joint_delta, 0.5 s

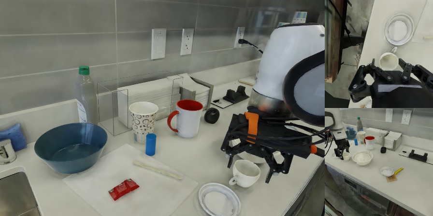R joints -16 -9 26 -162 10 155 72, 366 56 36, 0 2 -100, 94 34 1, 86. Camera 221 490 396, 66 -61 -44, -65 -76 6

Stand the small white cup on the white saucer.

R496517501513466499526437
